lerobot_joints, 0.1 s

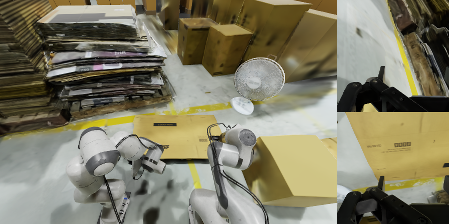R joints -5 -63 -6 -160 -3 126 -9, 348 -364 398, 48 -2 -88, 1 100 -1, 87. L joints 9 8 -59 -158 60 87 -46, 293 296 174, 34 92 -18, 57 -5 82, 88. Camera -121 -48 1152, 67 4 -75, 9 -100 3
{"right_j1.pos": -5.3, "right_j2.pos": -63.0, "right_j3.pos": -6.2, "right_j4.pos": -159.7, "right_j5.pos": -3.2, "right_j6.pos": 126.0, "right_j7.pos": -8.9, "right_grip.pos": 99, "left_j1.pos": 8.9, "left_j2.pos": 8.1, "left_j3.pos": -58.9, "left_j4.pos": -158.2, "left_j5.pos": 60.4, "left_j6.pos": 86.6, "left_j7.pos": -45.8, "left_grip.pos": 100}

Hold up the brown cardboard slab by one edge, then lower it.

{"right_j1.pos": -5.3, "right_j2.pos": -63.0, "right_j3.pos": -6.2, "right_j4.pos": -159.7, "right_j5.pos": -3.2, "right_j6.pos": 126.0, "right_j7.pos": -8.9, "right_grip.pos": 99, "left_j1.pos": 6.5, "left_j2.pos": 21.0, "left_j3.pos": -69.2, "left_j4.pos": -155.9, "left_j5.pos": 71.0, "left_j6.pos": 82.0, "left_j7.pos": -56.9, "left_grip.pos": 100}
